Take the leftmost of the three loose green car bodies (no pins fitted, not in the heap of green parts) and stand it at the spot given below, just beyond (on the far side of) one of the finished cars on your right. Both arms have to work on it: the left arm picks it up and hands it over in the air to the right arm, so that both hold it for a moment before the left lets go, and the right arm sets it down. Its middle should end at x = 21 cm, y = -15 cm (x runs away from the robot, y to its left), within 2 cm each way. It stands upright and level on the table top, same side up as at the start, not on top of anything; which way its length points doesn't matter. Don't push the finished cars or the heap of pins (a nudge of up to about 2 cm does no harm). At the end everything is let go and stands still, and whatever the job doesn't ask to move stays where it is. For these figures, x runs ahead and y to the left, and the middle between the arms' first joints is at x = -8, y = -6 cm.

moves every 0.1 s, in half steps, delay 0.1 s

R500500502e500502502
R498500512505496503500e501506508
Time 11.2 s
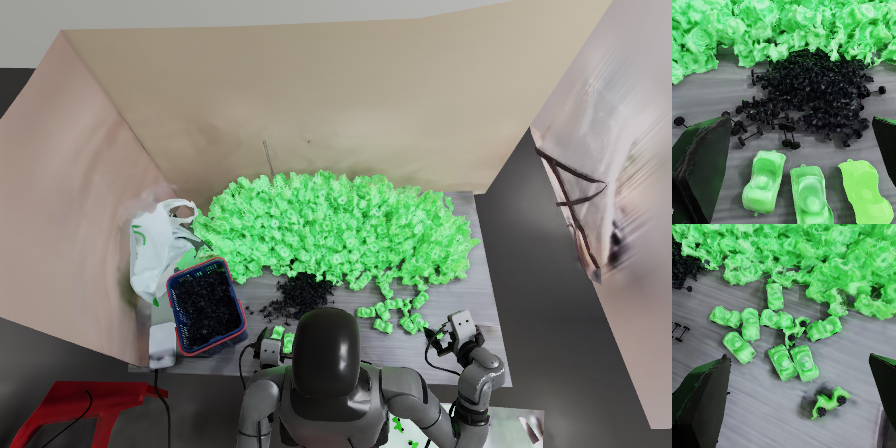C558 R568726318467559574593505537080e569720253 L464750321513529595599500486080e457717234

R495502523507490509500e501512518
R493506537512486512500e502516526
R489512548513482516500e501520536
R482518557513476516500e501522544
R475524564513472516500e500524555
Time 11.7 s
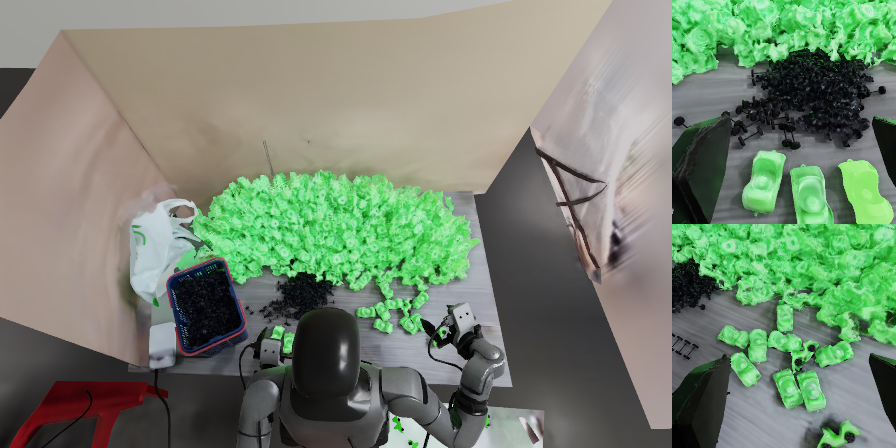C558 R566727327453548574587511548080e569723260 L464750321513529595599500486080e457717234

R464534570512468514500e497524561
R452544572510462513500e496522565
R438552570507456507500e494516570
R425558564506452501500e491512574
R413562556505450495500e487508575
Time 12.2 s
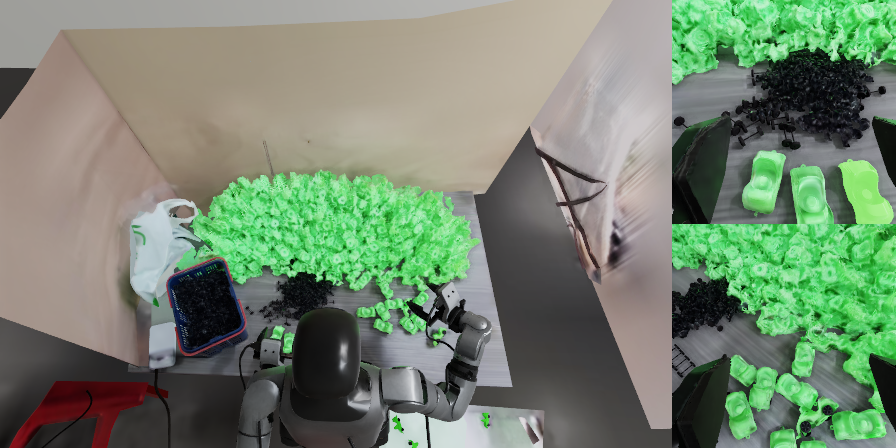C558 R555736343430537561569514571080e568727275 L464750321513529595599500486080e457717234

R406566547504446489500e485504575
R404566535504444483500e485496575
R408566520503442477500e483492573
R418562508502442475500e482488567
R429558499502444473500e481484563
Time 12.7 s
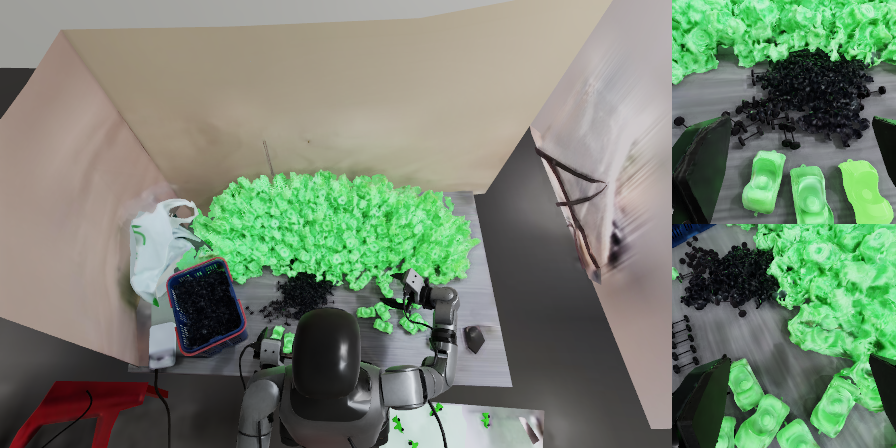C558 R536750351416546530537507593080e565727291 L464750321513529595599500486080e457717234

R444552492504448473500e484482555
R458542490504454475500e485484547
R470532490505462479500e486484539
R479520493504470483500e488488530
R485508496504478489500e493490519
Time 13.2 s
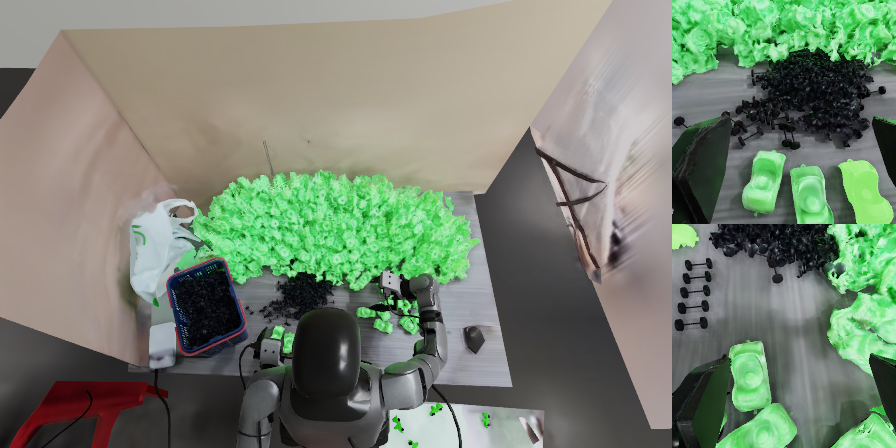C558 R529760349420559506509503600080e562725300 L464750321513529595599500486080e457717234

R490498501505488495500e496494513
R493490505506494499500
R493486509506496501500
R493486509506496501500
R493486509506496501500
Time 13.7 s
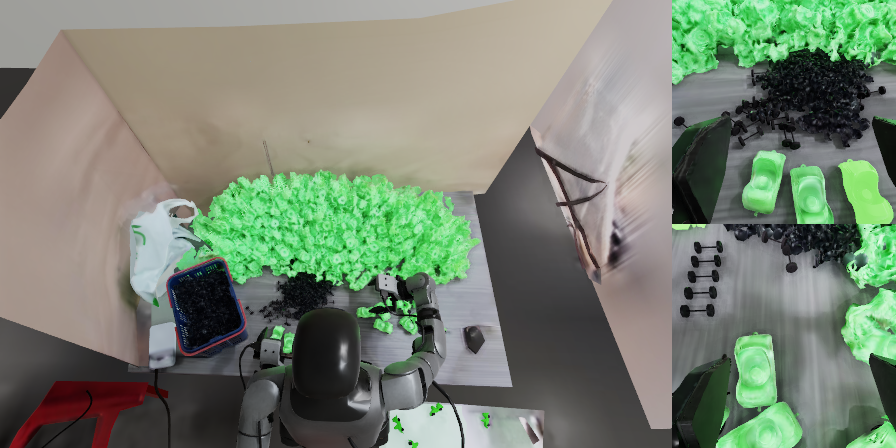C558 R528762348422562501503503600080e561724301 L464750321513529595599500486080e457717234

R495490507
R497492505
R496494503
hold
hold
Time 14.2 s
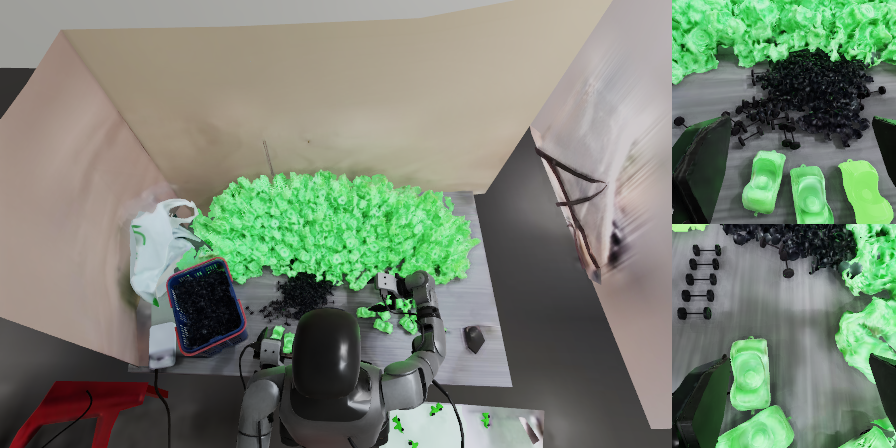C558 R527761349421562501502501600080e561724302 L464750321513529595599500486080e457718234

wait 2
L491514495496506501463
L480528491492512501463
L468542487490516503476
L463544485488516504494
L463542485490516503500
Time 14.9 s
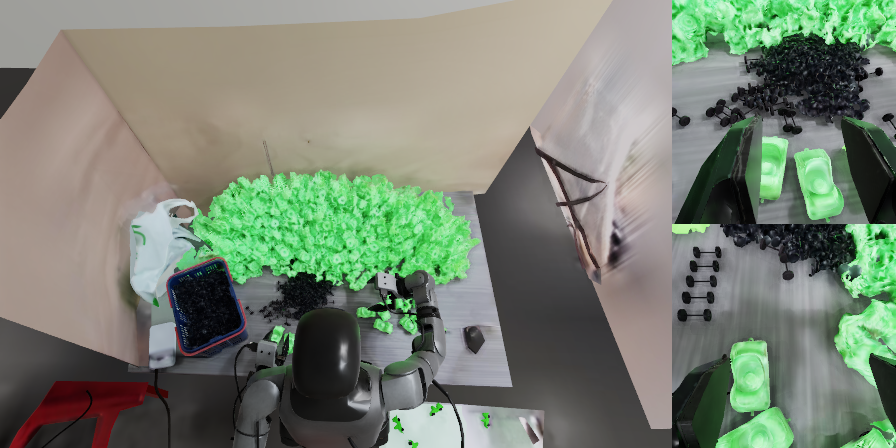C558 R527761349421562501502501600080e561724302 L462754319521533592597500477044e453718235

L474526490492508503500
L476522491494506503500
L479520493494506503500
L477522493494508503500
L479518495496506503500
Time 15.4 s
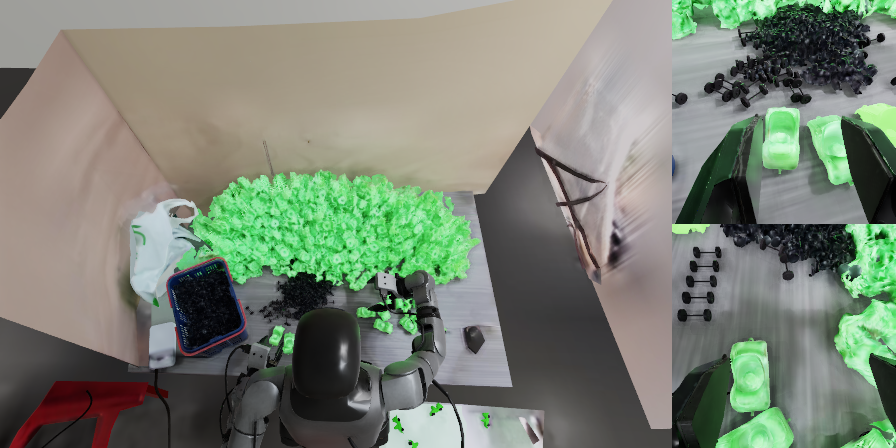C558 R527761349421562501502501600080e561724302 L458760317529538588595499469044e449718236

L479516495496504503500
L481514495496504503500
L481514495496504503500
L481514495496504503500
L483510496
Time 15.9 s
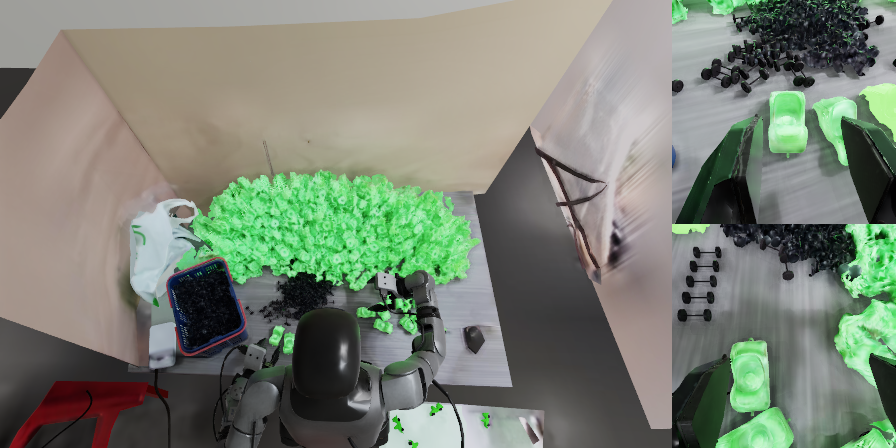C558 R527761349421562501502501600080e561724302 L456764316534540585593498464044e447719238

L486504498
L488500502
L488500502
L488500502
L488500502
L492502499
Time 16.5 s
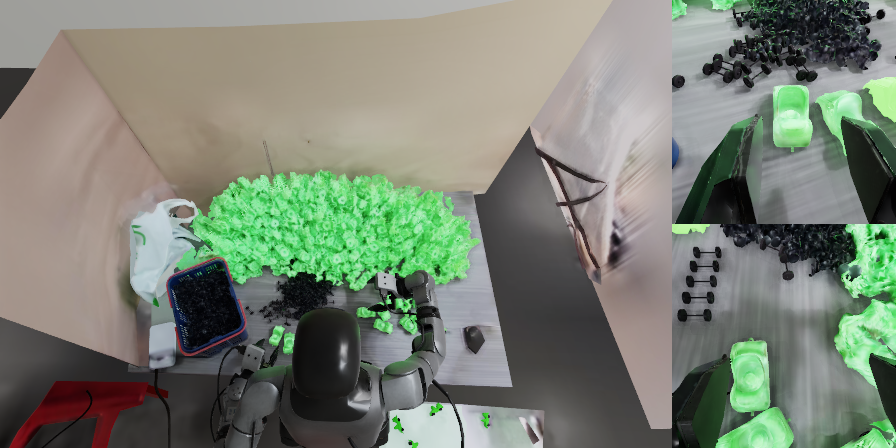C558 R527761349421562501502501600080e561724302 L455764316534540585593498463044e446719238

L494502499
hold
hold
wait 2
L503506504
L503510506
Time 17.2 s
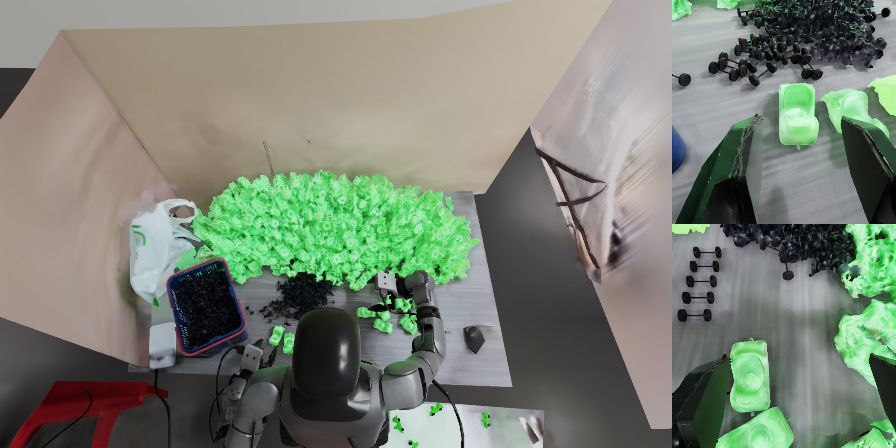C558 R527761349421562501502501600080e561724302 L454764316534541585593499464044e446719238

L505514507
L507516507
L507518507498500502500
L507514503
L507514503
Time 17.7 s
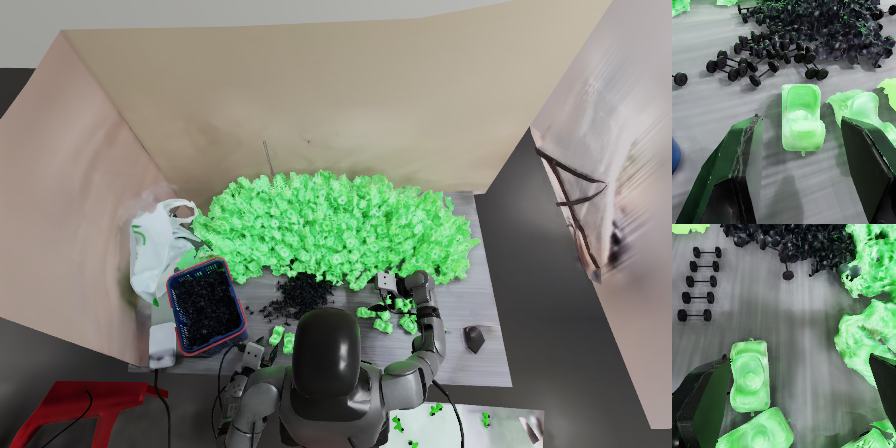C558 R527761349421562501502501600080e561724302 L455767318533541585593499464044e446721240

L507514505
L509516507
L509516507500500500500
L509516507
L509516507
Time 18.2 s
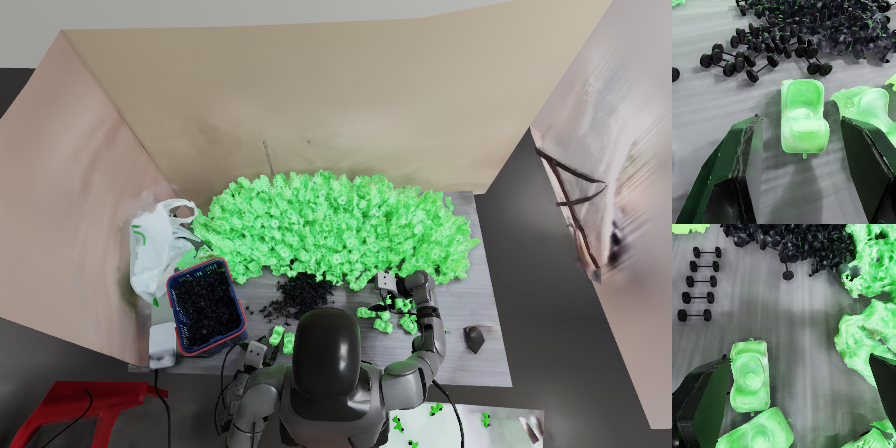C558 R527761349421562501502501600080e561724302 L455770319533541585594499465044e446724242

L509514509500500500500
L509514509
L509514507
L509510503
L506504501
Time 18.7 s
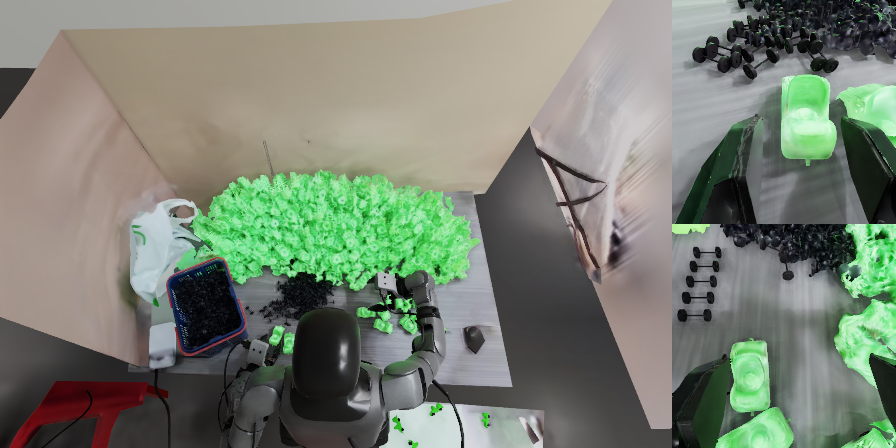C558 R527761349421562501502501600080e561724302 L456772321532541585594498466044e447726243

L506502499
L506502499
L506500501
L508498501
L506498501
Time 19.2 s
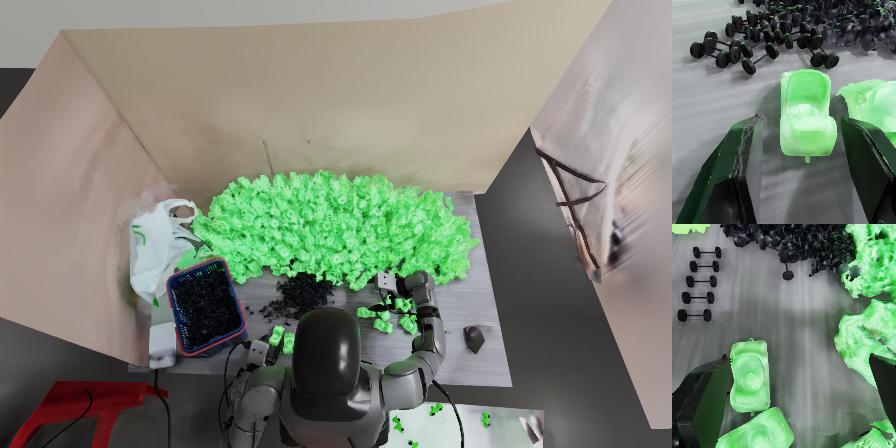C558 R527761349421562501502501600080e561724302 L456773321532542585594498466044e447726244

L504498501
hold
hold
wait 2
L500500500500500500460
L500500500500500500460
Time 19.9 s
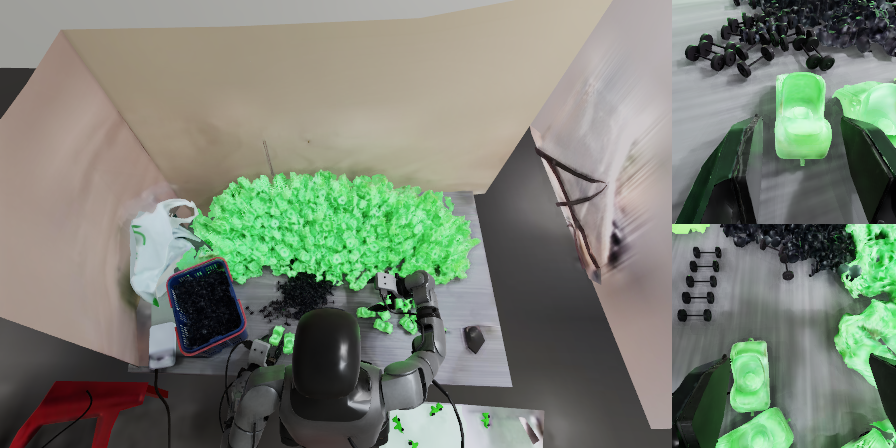C558 R527761349421562501502501600080e561724302 L457773321532541585594499465029e447726243

L500500500500500500471
L500500500500500500472
L500500500500500500472
L500500500500500500472
L504480497
L505458495
L526436496497514505490
L545422503495526507490
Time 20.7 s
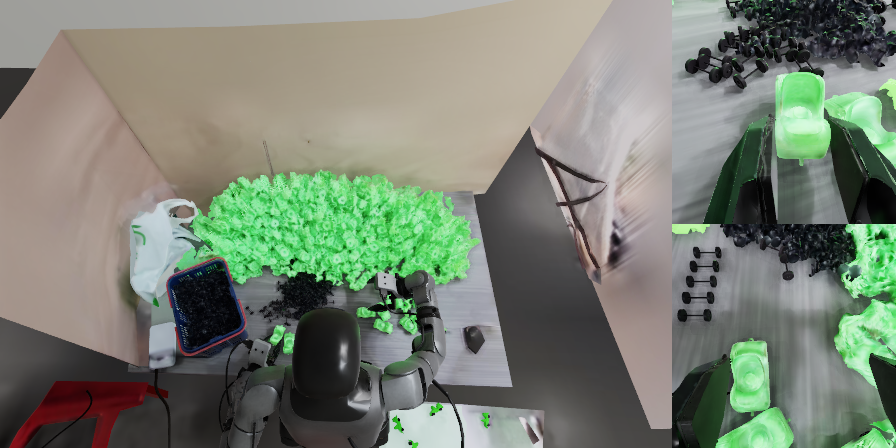C558 R527761349421562501502501600080e561724302 L458768321534542584593500463028e446724243

L559432513493536509490
L562448519491538509490
L560470525489538510490
L561480529489538510490
L563492529487538508490
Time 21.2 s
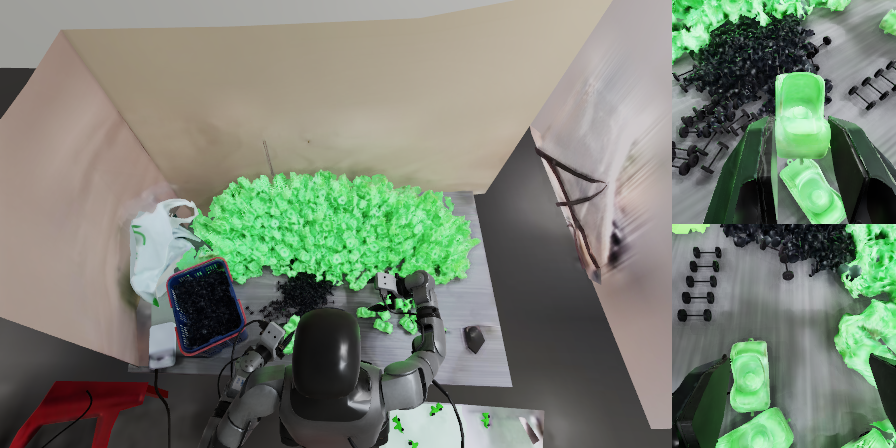C558 R527761349421562501502501600080e561724302 L472755327554548569576506436028e435722251

L563500527485538508490
L562506525485538510490
L560508525485538510490
L558512526484538513490
L557514528482538513490e504500623
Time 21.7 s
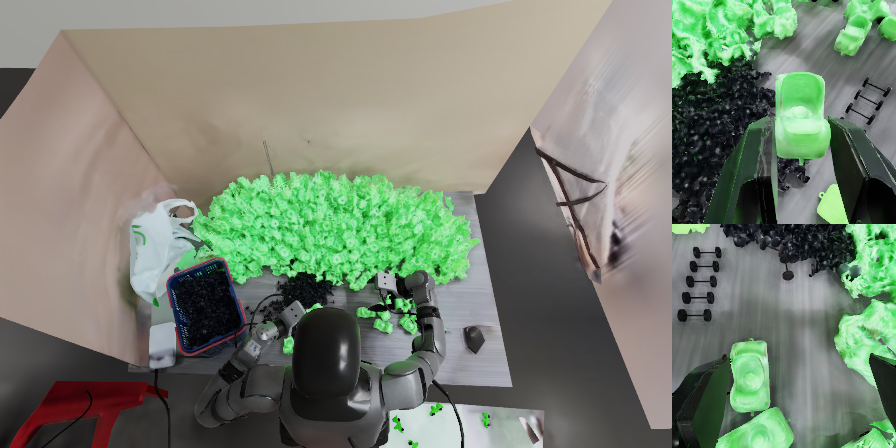C558 R527761349421562501502501600080e561724302 L486752334568554550555508417028e431728273

L559516528484538513490
L559518530484538513490
L561520531486538514490
L560520537488536516490
L535516529492522511490
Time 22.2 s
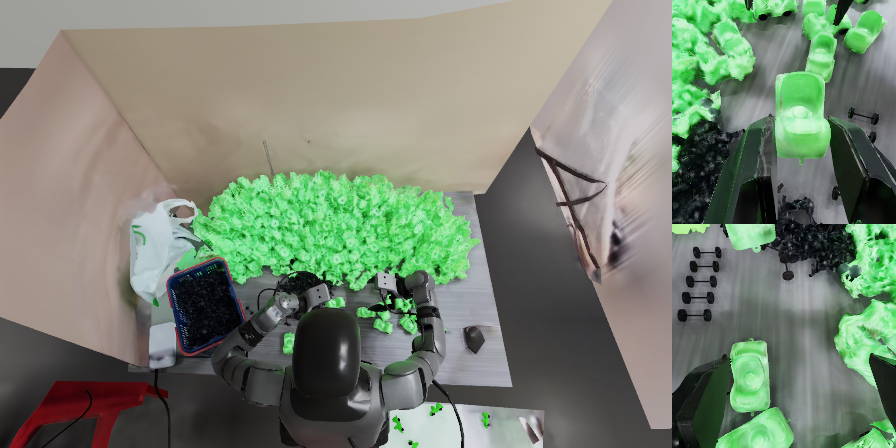C558 R527761349421562501502501600080e561724302 L504754342575564518521503402028e437727301

L537514529493518509490
L547508533497520509490
L556502538499522508490
L543508530499514508490
L534506523501508504490
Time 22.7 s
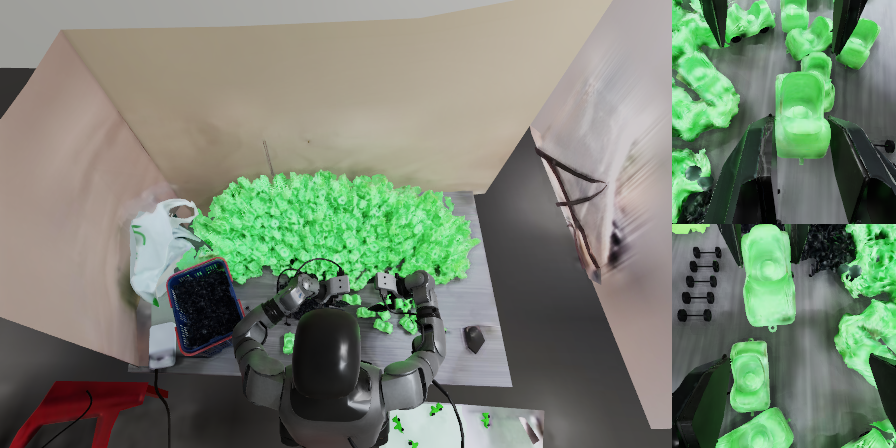C558 R527761349421562501502501600080e561724302 L515757345573569502504498400028e448725313

L530500522502506502490
L526494522
L521490521504502501490
L517488520
L517488520504502501490
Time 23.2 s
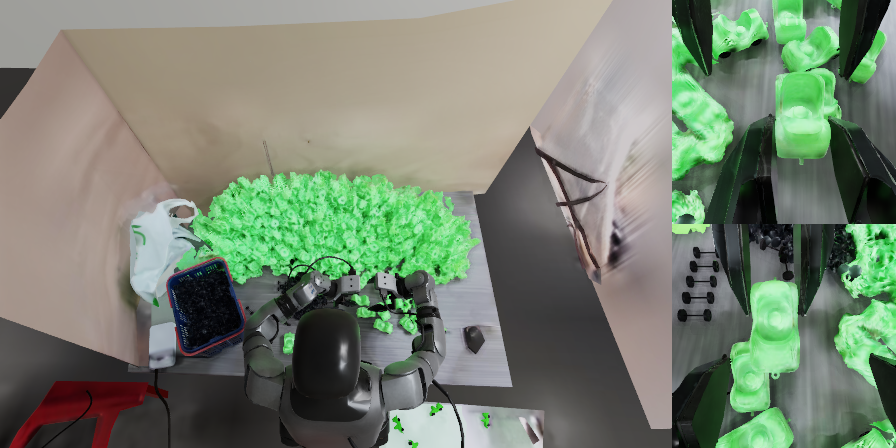C558 R527761349421562501502501600080e561724302 L520760346572570498500497400028e454724316

L517488520
L517486520504502499490
L515486520
L509484519
L505484518
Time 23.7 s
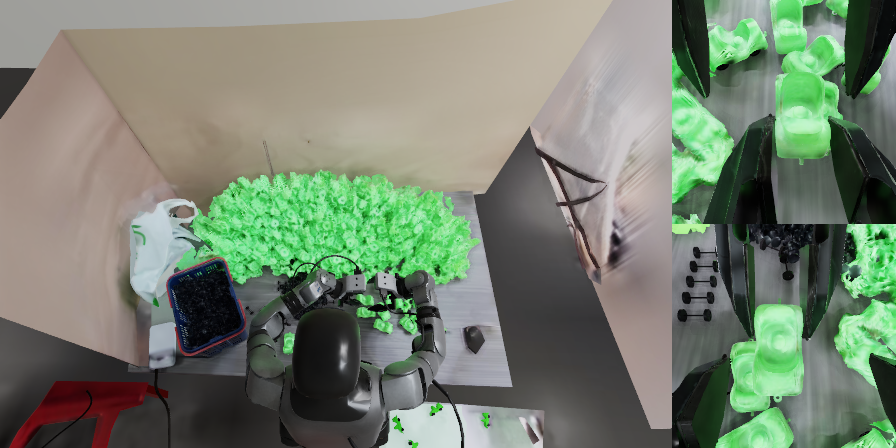C558 R527761349421562501502501600080e561724302 L524761346571570496497496400028e458724317

L503482518
L503482518
L503480518
L502480516
L502486512
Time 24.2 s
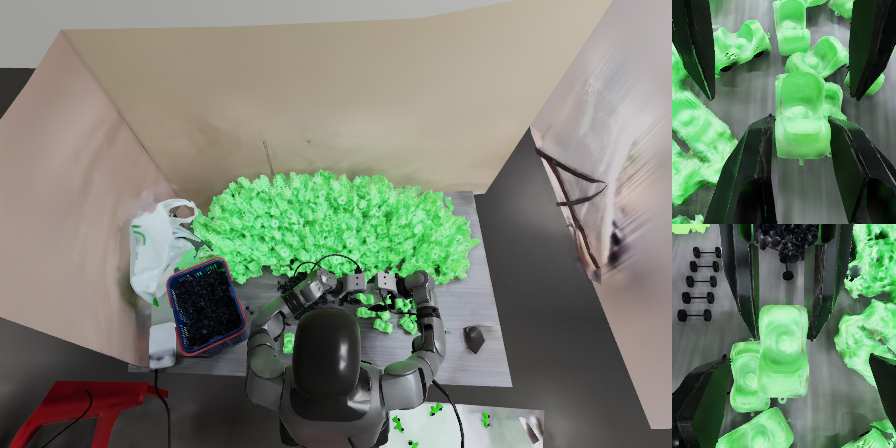C558 R527761349421562501502501600080e561724302 L524760347571570496497497400028e458723317

L501490510
L501494508
L501496504
hold
hold
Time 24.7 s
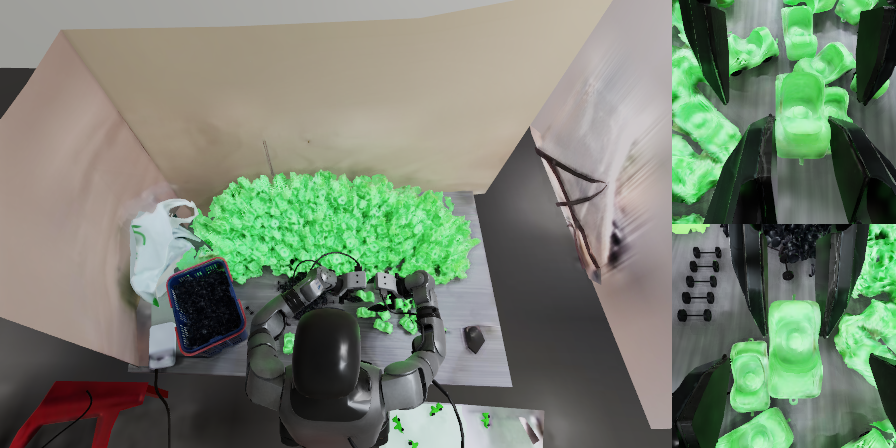C558 R527761349421562501502501600080e561724302 L524759349571570498498498400028e458723318

R500500500500500500460
R500500500500500500460
R500500500500500500460
R500500500500500500460
R500500500500500500466
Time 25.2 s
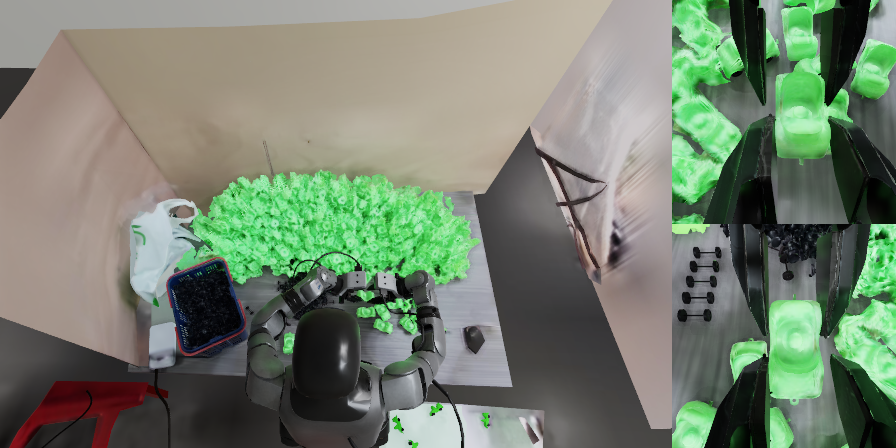C558 R527761348421562500501501600029e561724302 L524759349571570498498499400028e458723318

R500500502500502500472
R500500502500502500472
R500500502500502500472
hold
hold
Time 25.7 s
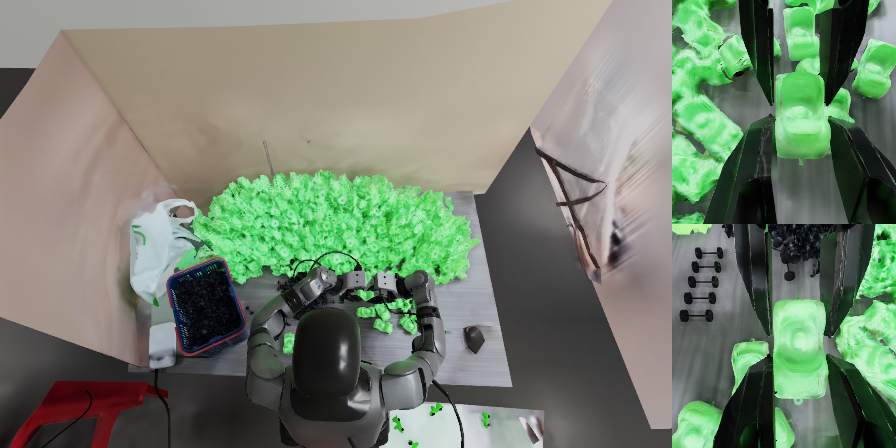C558 R527760349421562500501501600029e561724302 L524759349571570498498499400028e458723318

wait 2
L500502498500500500518
L500502498500500500518
L500500498500502500515
R501500494
R501500494 L498504502
R499500496 L498504502
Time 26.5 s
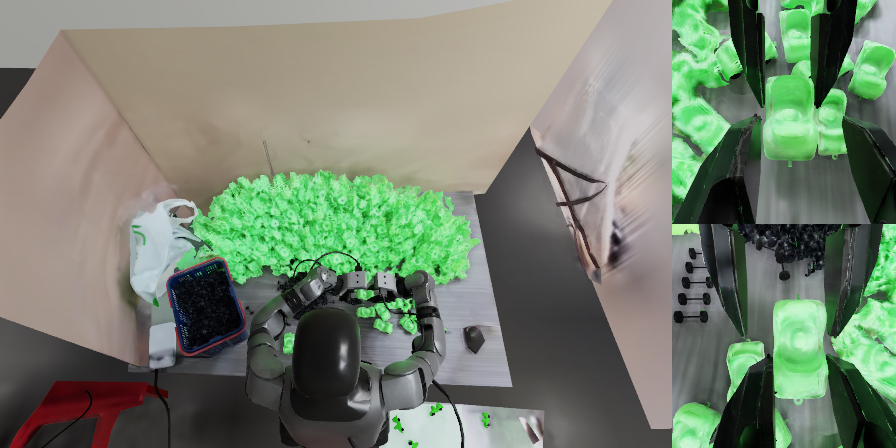C558 R527761349421562502503501600029e561724302 L524758348572570497497499400045e458723318

hold
R500506502501498492490 L491492497500500500535
R499512504499498482490 L483484496500500500534
R501512504499498482490 L485484496500500500521
R501514504499498482490 L487482494498500498505
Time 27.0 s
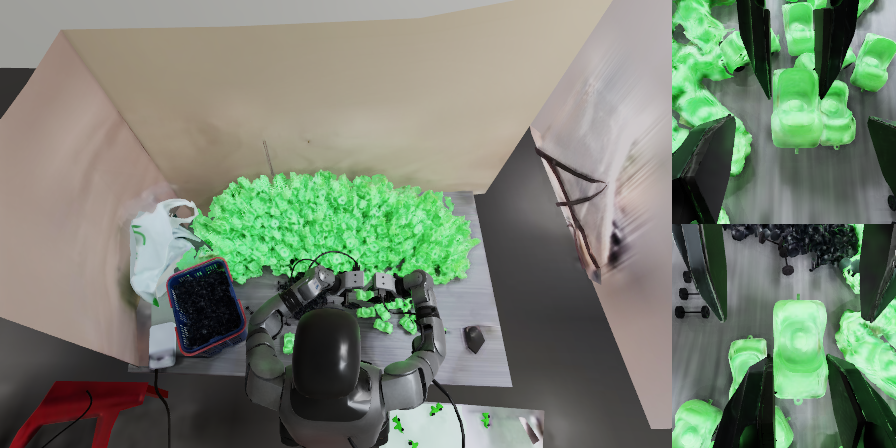C558 R527762349424565500502501600029e561723302 L522757349571571498497500400077e456722318

R501516506501498480490 L483480494
R499520506500498476490e507484509 L479476495
R499518506501500478490e509482509 L483478494
R496520503499500482490 L485480494
R492520499500498486490 L487480494
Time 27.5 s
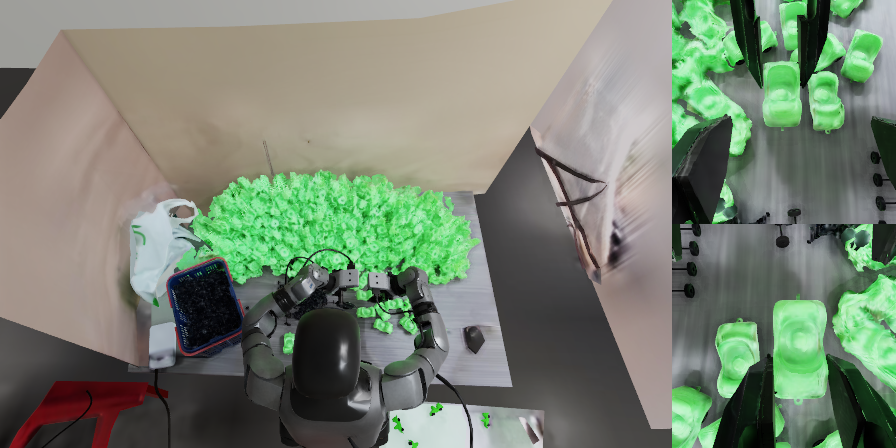C558 R527765350436577500501501600029e562721304 L518753348571571498497500400079e452721318

R496518503500498486490 L487482496
R497518505500498488490 L487484496
R499516504500500488490 L488486498
R501516504500500490490 L490486498
R500512502500500490490 L491488497
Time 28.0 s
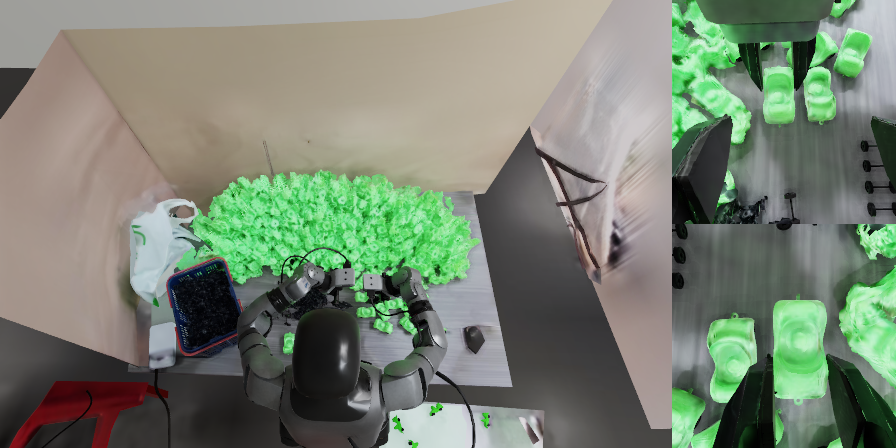C558 R527769350443582499500501600029e561721305 L515750347571571498497500400079e450720317

R496510503501500494490 L492490499
R498510502 L492490499
R498510502e501494506 L492490499
R498512502501500496490e501492506 L492488499
R498512500 L492490499
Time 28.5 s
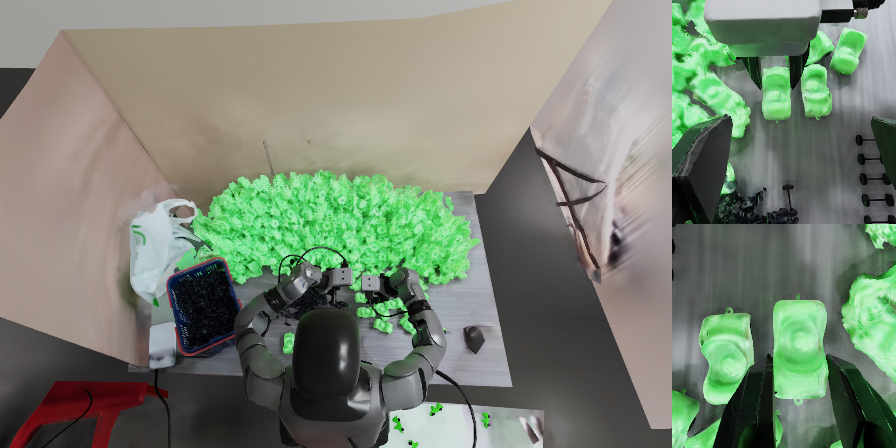C558 R527770351445583500500501600029e561721305 L514749347571571497497500400079e448719317

R500510502 L492490499
R503510504499500496490 L492490499
R500508502 L492490499
R498510502 L492490499
R498510502 L492490499
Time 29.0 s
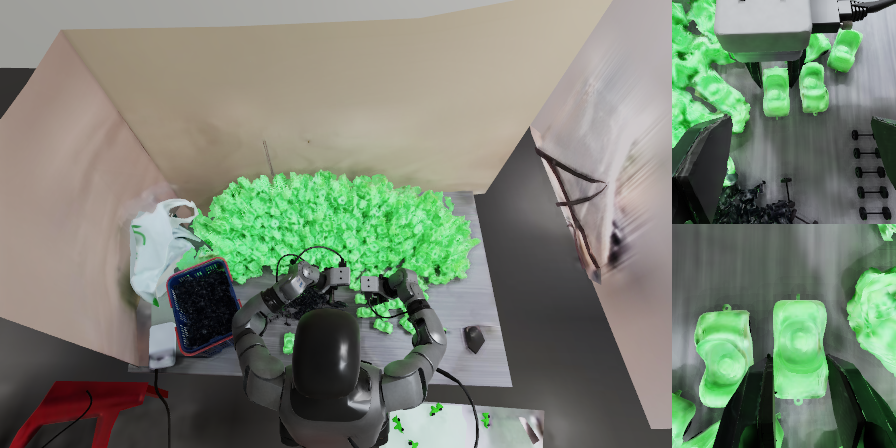C558 R527772350446584499500501600029e561720306 L512747346571571497497499400079e447718317

R500512502501500496490 L492490499
R500510502 L492490501
R498506502 L496492501
R498504502 L498494502
R498504500 L498496502
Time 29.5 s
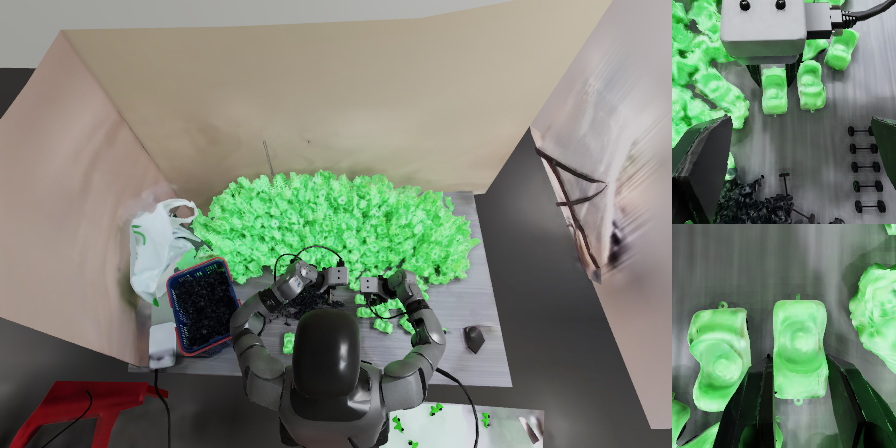C558 R527773351447585500500501600029e560721306 L511746346571570497497499400079e446718317

R498504502 L498496502
L498496502
L498496502
hold
hold
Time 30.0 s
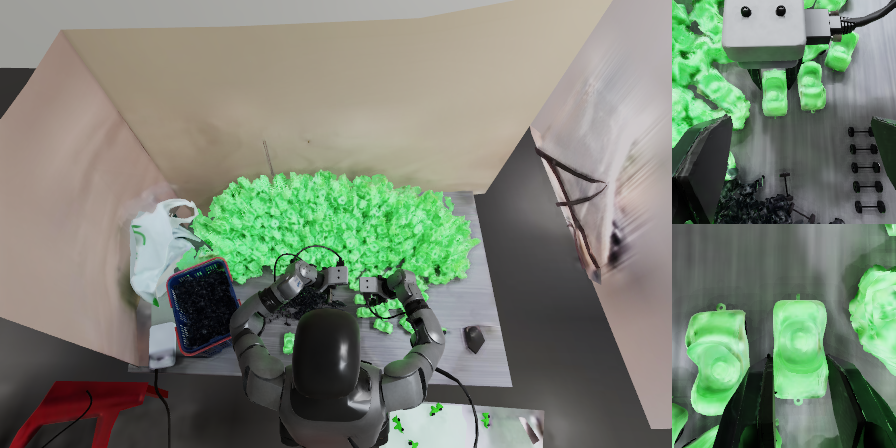C558 R527774351447585500500501600029e560721306 L511746346571570497497499400079e446718317

hold
hold
R500500500500500500514
R502500498500500500510
R500500498500500500507
hold
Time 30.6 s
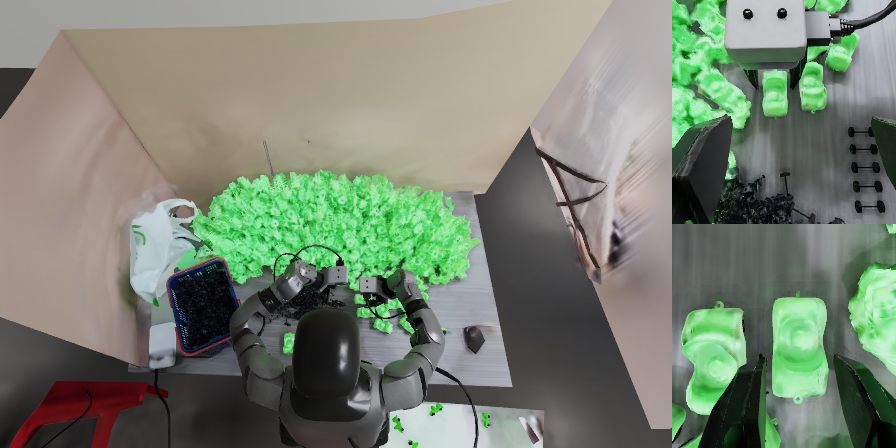C558 R527774351448585500500500600038e560721306 L511745346571570497497499400079e446718317

hold
hold
R504480499
R508460501
R512434500
